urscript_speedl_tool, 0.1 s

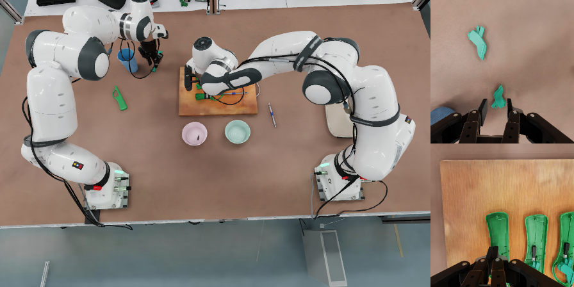R -51 1046 621, 0 100 -1, -5 1 100, 5. L -345 1061 820, -7 99 -14, 89 0 -45, 34. Camera 1098, -1 94 33, 100 1 0

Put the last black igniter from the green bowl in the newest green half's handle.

speedl(in_tool([0.000, 0.000, 0.000, 0.00, 0.00, 0.00]), a=5) # right
rq_move(255) # right
speedl(in_tool([0.004, -0.001, 0.016, 0.02, -0.01, -0.01]), a=5) # left
rq_move(157) # left
